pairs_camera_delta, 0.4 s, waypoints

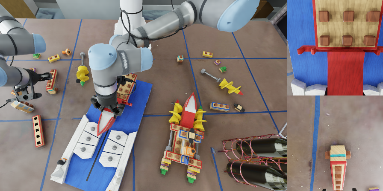R -524 -89 690, -17 -9 98, -97 20 -15, 50. L -155 85 596, -13 64 76, 95 29 -8, 56. Camera 705, 5 -42 -91

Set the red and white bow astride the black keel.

R: position x=+0 y=+0 z=+0 grip=+1 | L: position x=+2 y=+4 z=+6 rotation rx=+0.9 ry=+0.5 rz=-0.3 grip=-40
